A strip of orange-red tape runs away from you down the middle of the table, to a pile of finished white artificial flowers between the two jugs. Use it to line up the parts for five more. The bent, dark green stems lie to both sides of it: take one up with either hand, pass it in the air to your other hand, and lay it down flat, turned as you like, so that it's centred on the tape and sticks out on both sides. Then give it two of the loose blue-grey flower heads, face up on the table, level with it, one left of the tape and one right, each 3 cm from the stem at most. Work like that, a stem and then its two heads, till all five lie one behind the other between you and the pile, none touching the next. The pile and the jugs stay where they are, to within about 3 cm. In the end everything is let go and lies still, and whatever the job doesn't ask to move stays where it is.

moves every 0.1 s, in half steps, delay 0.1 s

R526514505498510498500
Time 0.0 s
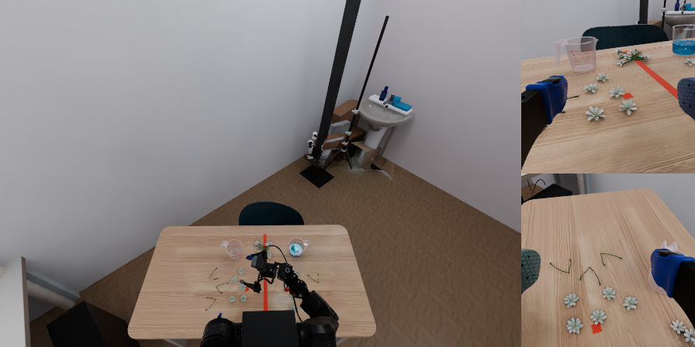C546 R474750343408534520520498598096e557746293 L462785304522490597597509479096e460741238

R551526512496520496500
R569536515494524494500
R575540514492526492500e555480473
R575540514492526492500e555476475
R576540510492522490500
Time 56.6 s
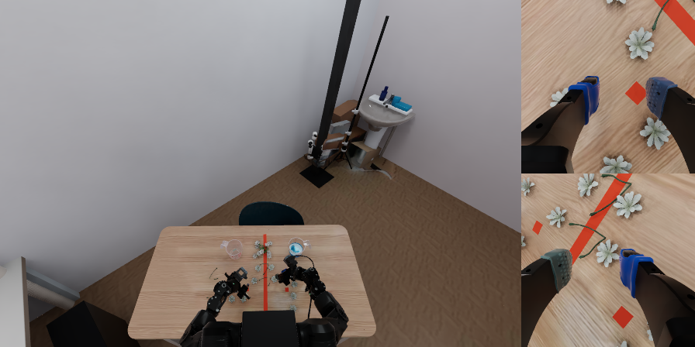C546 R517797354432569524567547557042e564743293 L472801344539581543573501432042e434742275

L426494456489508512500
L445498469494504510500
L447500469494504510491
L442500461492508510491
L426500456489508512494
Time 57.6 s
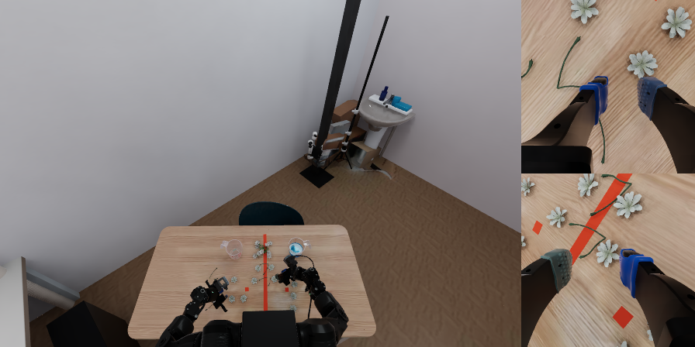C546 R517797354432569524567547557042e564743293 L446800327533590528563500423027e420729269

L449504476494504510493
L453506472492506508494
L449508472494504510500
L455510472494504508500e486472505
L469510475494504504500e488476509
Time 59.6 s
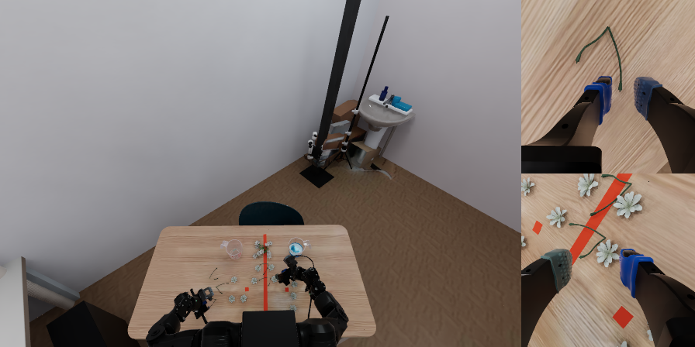C546 R517797354432569524567547557042e564743293 L429804319527595519558500418021e416720272

hold
L500516498
L500528496
L502528496
L508524498
L506520500
L506520500e505508516
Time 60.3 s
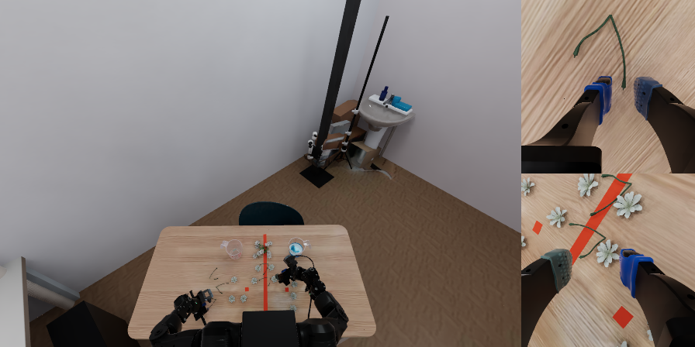C546 R517797354432569524567547557042e564743293 L428809318526595518558500418021e417723273

L504518500e503504516
L502510504
L504508508
L506514502
L506512500
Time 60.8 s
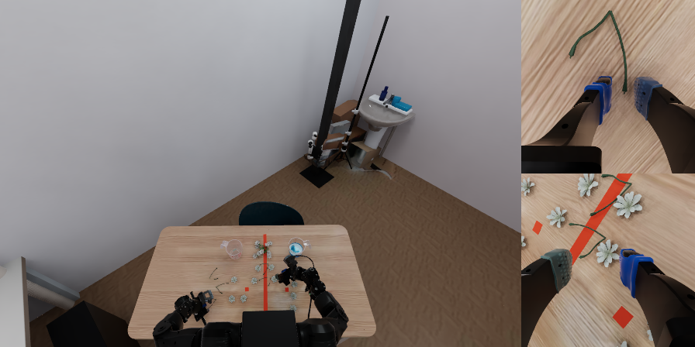C546 R517797354432569524567547557042e564743293 L427813318526595518558500418021e418724275

L506508500500500500479
L506504502500500500479
L506504500500500500491
L506504498
L506504498
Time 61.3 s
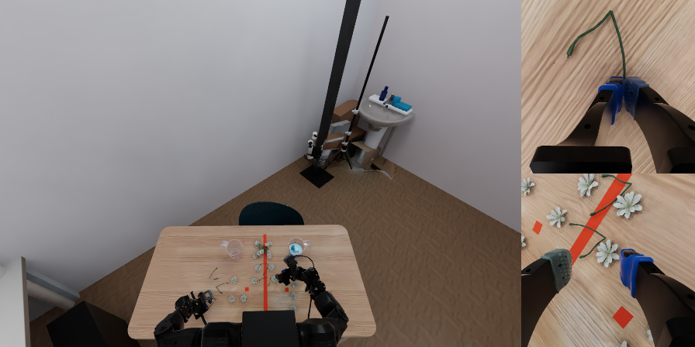C546 R517797354432569524567547557042e564743292 L428813318526595519558501418003e418724275

L506504498
L506504498
L506504498
L506504498
L504504498
L504504498
L506504498
L506504498
L504504498
R489478485490504508500 L512482499504504496498
R477456471479506515500 L520460497510506490498
R472438459475508521500 L528446493519508483498
R472436451473508523500 L523446489525508481498
R473434447473508523493 L531450485527512479498
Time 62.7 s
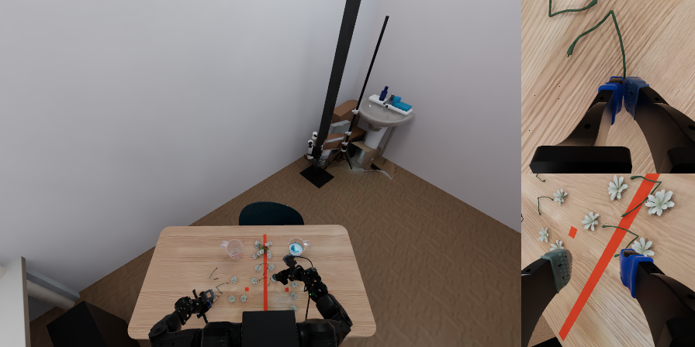C546 R511785348423562517562565544042e567743288 L434804320537587531554507416003e415719272

R473434447471508523493 L533456482527512479498
R474438451473508521491e496514458 L535460484523512481498
R478442455475506519494e486520457 L535464484521510483498
R478456467481508517500 L525474489517508487498
R472456463481506517494 L527476485515508487498
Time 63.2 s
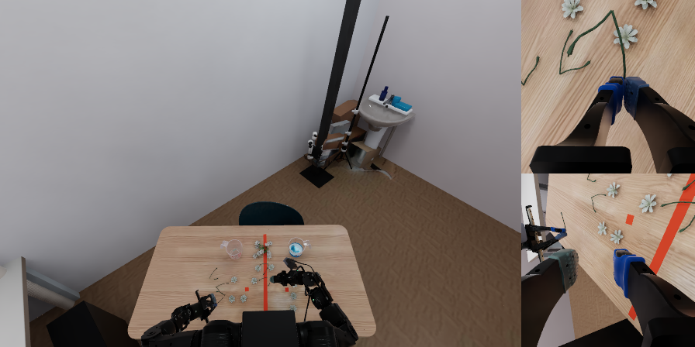C546 R506770338415552510553582523031e568745280 L443794318554571545548518414003e413713269

R472450461477506519495 L533470490521508483498
R474454467481506519500e458528466 L529474489517508485498
R470454467481506521494 L529478487515508487498
R466446462477508523494 L535472490521510483498
R472454467481506519500 L531476489515508485498
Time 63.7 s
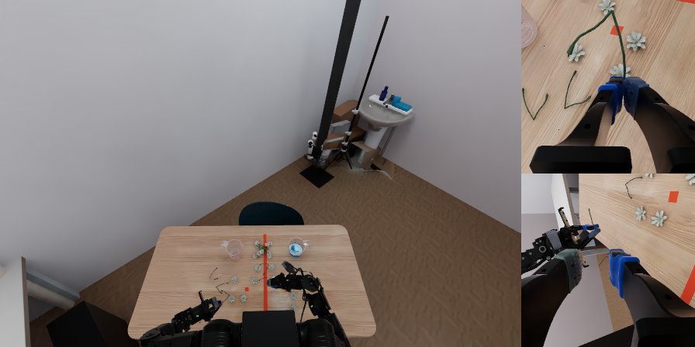C546 R500759329409541506542591504022e561749273 L450786318566553553545529416003e413713268

R469454469481506519500 L533478490515508485498
R466448464477508519500e447518469 L538472492521508483498
R469454469483506517500e447516473 L535478490517508485498
R463462474483506519500 L539476490519508483498
R457470476479508519500 L546468492525510479498
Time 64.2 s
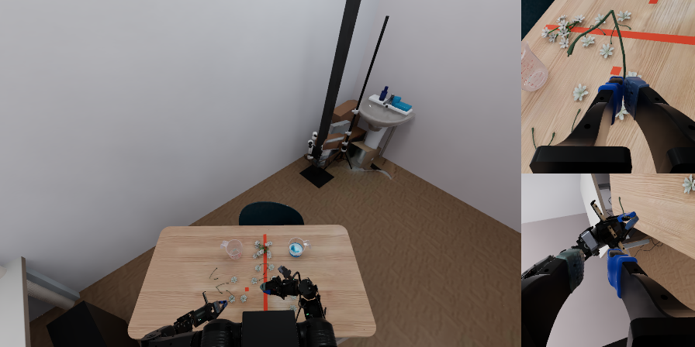C546 R494749322405530505529595487022e552752267 L458779317575535556543539418003e414715267

R469480482487504513500 L555466491527512475498
R484490491496500506500e457506488 L556464493527512473498
R496498500e460506494 L556464493527512475498
R496492504500502506500 L552464496529510475498
R496496500 L552462498531510475498
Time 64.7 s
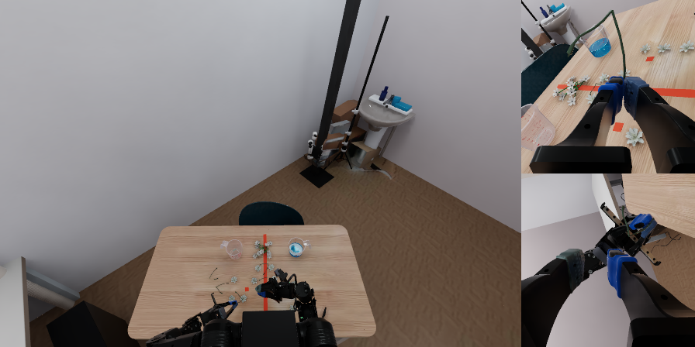C546 R490746320403525505524595482022e545754265 L471770314585505552543549424003e416721266

L554462501531510475498
L534476504519506485498
L530480505517506487498
L530478503519506485498
L532476504519506485498
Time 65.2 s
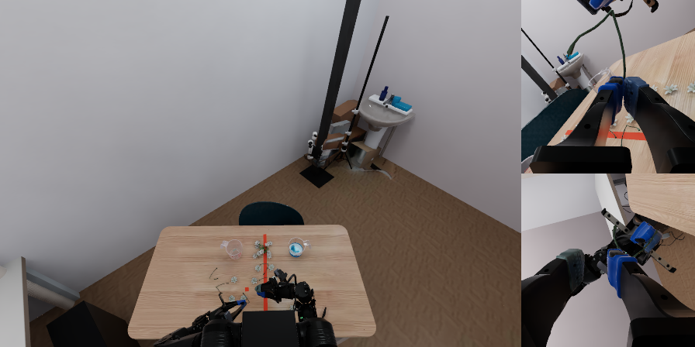C546 R490746320403524505523596481022e544754264 L480764314588483544546556431003e420728267

L522484503512504491498
L516488505510502492498
L516488505510502492498
L516488505510502490498
L516490505508502492498
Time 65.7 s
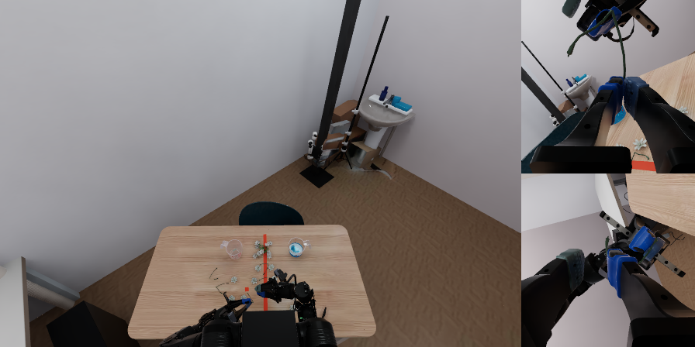C546 R489746320403524505523596482022e544754264 L485761314588472539548559435003e423732268

L514490503508502494498
L514488503508504494498
L514490503508504492498
L508494504506500494498
L504498504
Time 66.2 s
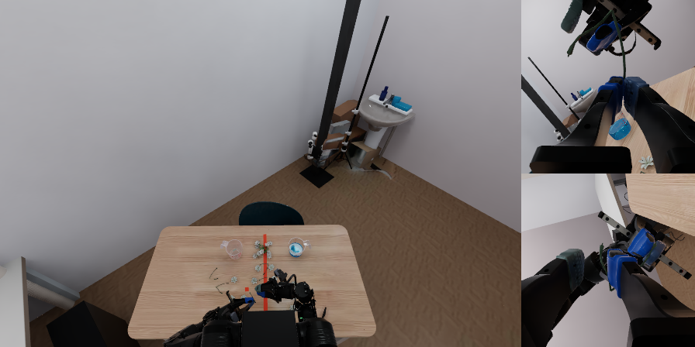C546 R490746320403524505523596482022e544754264 L488759314587466536549561438003e425734269

hold
hold
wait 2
R490504498
R480508493
R477508489
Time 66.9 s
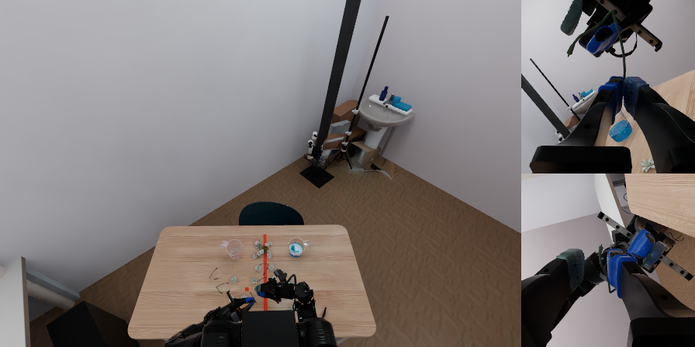C546 R488747320403525506524595482022e543754264 L488759314587465536550561438003e425735269

R479506489
R484504493498500500500
R484502493
R484502493
R484502493
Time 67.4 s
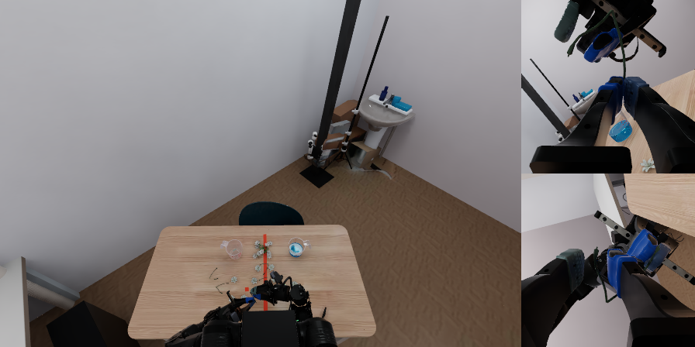C546 R485748318403525506524595481022e541754262 L488759314587465536550561438003e425735269

R484502493
R490502496498500502479
R494500498498500502479
R498500498500500500491
hold
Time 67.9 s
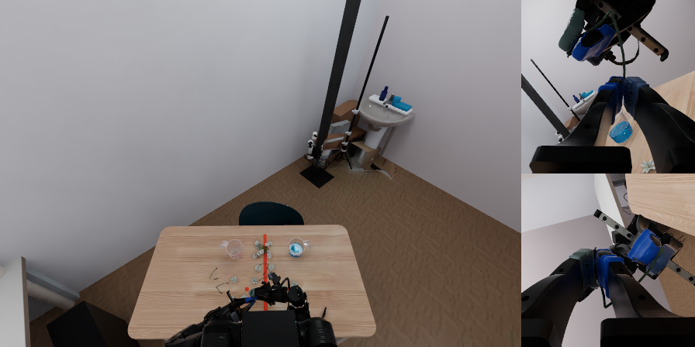C546 R483748318403525506523595482005e540753261 L488759314587465535550561438003e425735269

hold
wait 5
L500500500500500502514
L500500500500500502511
L498500502498500500507
hold
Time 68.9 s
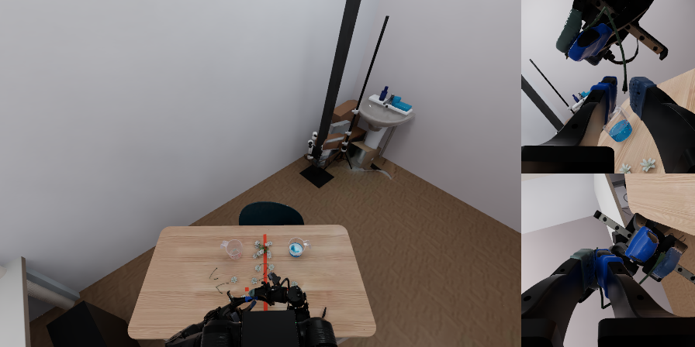C546 R483749318403525507523595481003e540753261 L488759314587466535549561438013e425735269

hold
hold
R507514512504500494498 L480508495496498502500
R517530521509500486498 L458518492490496504500
R519548527515500475498 L446532503478490507500
R519556527522500469498 L447542514467486512500
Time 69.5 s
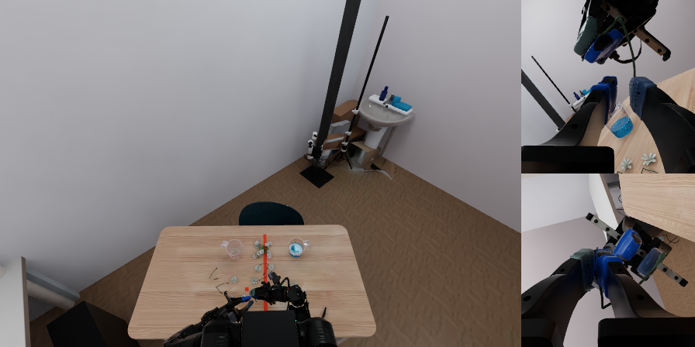C546 R484754320406532507531594485003e542754263 L482761315586469540551558436013e424733269

R513556525524498467498 L455542524465484512500
R511558523524500465498 L459542530467484512500
R509556522524500465498 L462542534467484514500
R509556518522498467498 L466542536467484514500
R509558520524498467498 L468540539467484512500
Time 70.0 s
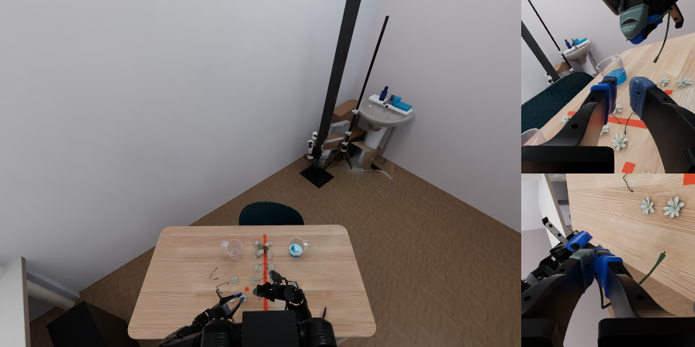C546 R487768325419556516557582503003e546754265 L473772323581493558555542428013e422731268

R509558520524498467498 L470538543467482512500
R507558518522498467498 L472538547469482513509
R507558518522498467498 L474536547469484513509
R505558516522498467498 L478536549469484511512
R505558516522498467498 L478534549469484511508
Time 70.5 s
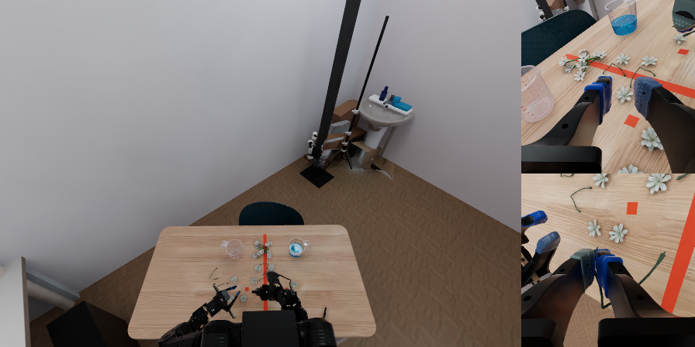C546 R490783330438573529579559518003e547754267 L466782333571520567562525426024e421730271

R503556516522498467498 L480536549471484511510
R503556516522498467498 L482534549471484511507
R501556516522498469498 L486536549469484511510
R499556516522500469498 L488536551469484511507
R499554516522500469498 L490538550472484509509e525526525
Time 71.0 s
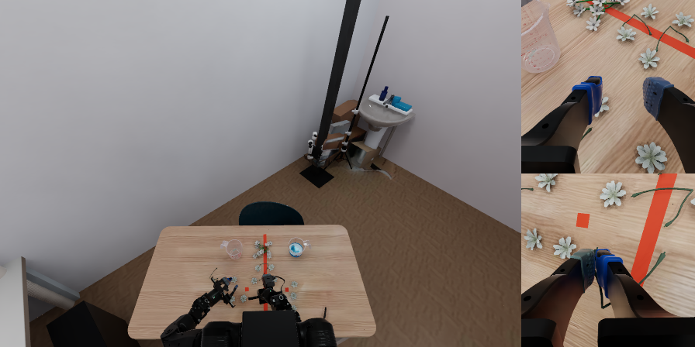C546 R493798335462581544592528527003e545754269 L461793344558548566571511430040e423732275

R495550512519498473498 L492534544476486507506e527526525
R496534508513498483498 L496522532484490503500
R496526506511500486498 L501520522486492503500
R498524510511500486498 L499522518486492505500
R496524506509500488498 L501522514488494503500
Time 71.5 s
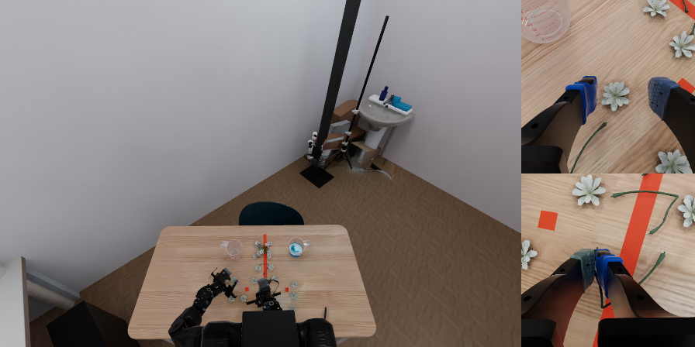C546 R493807336476581553595508530003e541754270 L459801351548562561577503436045e427736280

R496518508508500490498 L503518512490494502500
R496514506506500492498 L502514508492496502500
R494512506 L504506504
R494510506
R496510506
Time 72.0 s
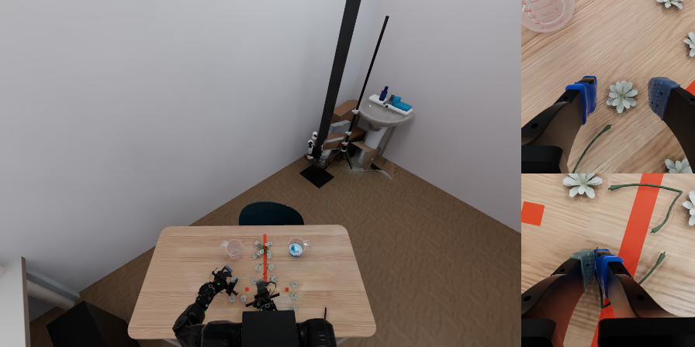C546 R493812337482580557595501530003e539755272 L458803353546566560579501438045e429737282

R498510506
R496506504500500502514
R496502502500500502511
R500500502500500500508
hold
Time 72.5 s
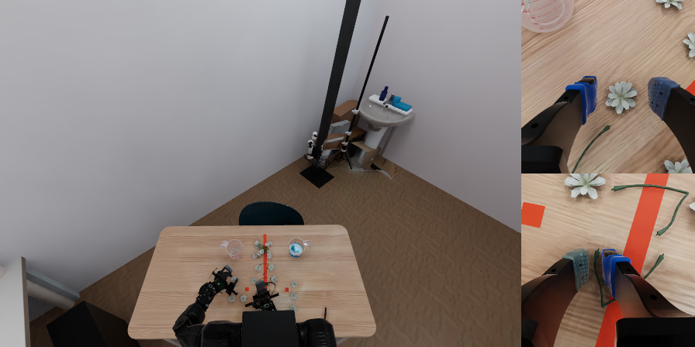C546 R492813338481579558595501531013e538755272 L459803353546566559579501438045e430738283

hold
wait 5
R512478503 L502522500
R524454505 L502546498
R545448514504502502500 L504544496
R565462515504504500500 L508528500
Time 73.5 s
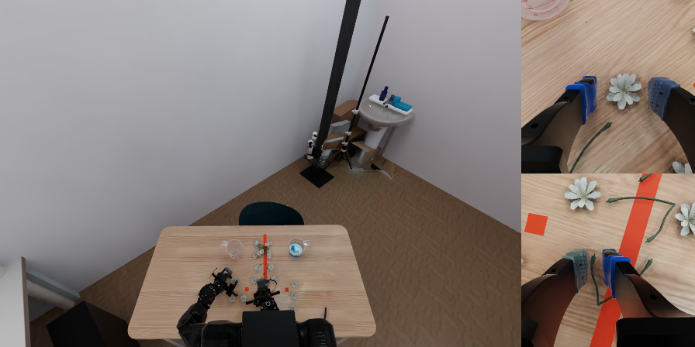C546 R495805340480579558595502530013e542754272 L458810352545567559579500439045e433739285

R571474513 L506518504
R570478511504502498510 L502510502500500500468
R573482514504504500510 L502502500500500500468
R574488512502504498506 L500500500500500502479
R575492514502504498512 L498502500500500502491
